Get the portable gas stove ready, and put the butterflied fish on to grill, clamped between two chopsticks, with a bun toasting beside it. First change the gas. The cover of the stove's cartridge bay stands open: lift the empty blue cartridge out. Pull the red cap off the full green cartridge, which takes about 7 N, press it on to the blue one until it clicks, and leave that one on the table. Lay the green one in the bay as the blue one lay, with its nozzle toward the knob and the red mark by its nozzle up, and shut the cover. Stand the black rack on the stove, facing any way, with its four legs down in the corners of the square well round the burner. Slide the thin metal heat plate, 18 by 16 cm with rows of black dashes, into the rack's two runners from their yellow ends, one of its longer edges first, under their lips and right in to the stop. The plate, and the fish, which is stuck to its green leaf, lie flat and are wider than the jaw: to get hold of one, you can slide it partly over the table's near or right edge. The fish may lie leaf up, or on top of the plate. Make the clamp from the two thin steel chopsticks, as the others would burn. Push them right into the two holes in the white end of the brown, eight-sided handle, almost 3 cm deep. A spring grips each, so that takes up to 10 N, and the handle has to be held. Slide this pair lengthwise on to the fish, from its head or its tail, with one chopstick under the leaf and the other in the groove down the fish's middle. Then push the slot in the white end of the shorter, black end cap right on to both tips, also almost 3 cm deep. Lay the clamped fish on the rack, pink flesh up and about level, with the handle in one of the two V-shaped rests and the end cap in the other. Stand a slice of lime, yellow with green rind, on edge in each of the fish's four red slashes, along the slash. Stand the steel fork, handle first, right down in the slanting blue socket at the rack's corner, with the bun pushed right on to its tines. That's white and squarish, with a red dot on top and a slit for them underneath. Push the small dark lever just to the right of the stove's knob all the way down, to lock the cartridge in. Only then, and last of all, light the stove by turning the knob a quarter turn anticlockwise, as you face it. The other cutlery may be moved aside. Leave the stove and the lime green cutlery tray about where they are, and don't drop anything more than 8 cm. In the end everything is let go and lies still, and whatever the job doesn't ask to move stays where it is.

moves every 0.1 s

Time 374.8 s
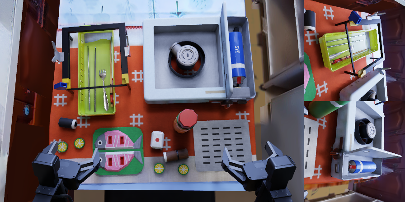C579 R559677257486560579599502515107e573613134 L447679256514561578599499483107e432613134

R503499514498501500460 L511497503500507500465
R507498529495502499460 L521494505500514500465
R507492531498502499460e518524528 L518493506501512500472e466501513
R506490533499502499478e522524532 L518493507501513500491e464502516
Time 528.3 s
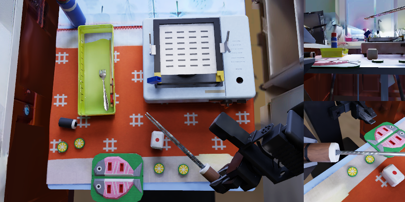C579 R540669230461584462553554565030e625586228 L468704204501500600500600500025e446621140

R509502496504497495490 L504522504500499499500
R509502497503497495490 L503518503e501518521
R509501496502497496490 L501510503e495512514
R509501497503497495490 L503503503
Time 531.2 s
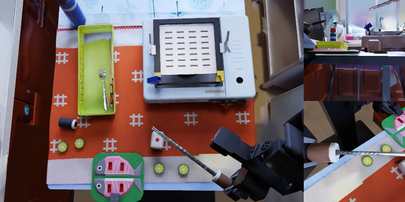C579 R548671227477592468554539575030e625585228 L468709215500500600500600500009e440630150

L501501500500500500492
L501501499500500500492
L501500500500500500492
hold
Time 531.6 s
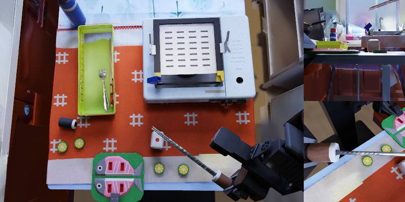C579 R548671227477592468554539575030e625585228 L468709215500500600500600500009e439629150

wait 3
L500479503
L499458507499501500492
L495451513496506501492
L491455519493510502492
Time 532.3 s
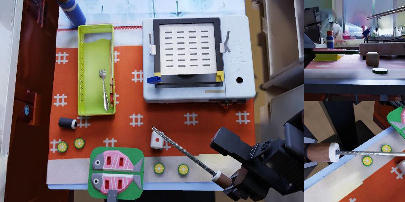C579 R548671227477592468554539575030e625585228 L468695221505505600499600495009e428621144

L488457527493513502492
L488459530492515502492
L488461533492515503492
L489462536492515503492
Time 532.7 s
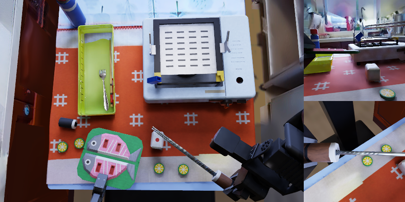C579 R548671227477592468554539575030e625585228 L463680233524519595493598482009e403609149

L491463538493516503492e441471541
L493463540493516503492
L495465542492516503492
L496465544493516503492
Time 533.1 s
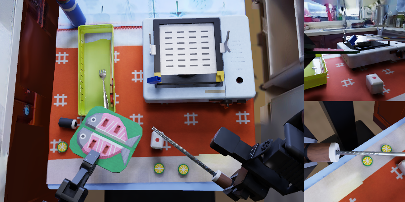C579 R548671227477592468554539575030e625585228 L460668249542533585485594471009e383597167

L501471541495514503492
L505477537496512503492
L505482531497509502492
L503487521500506501492
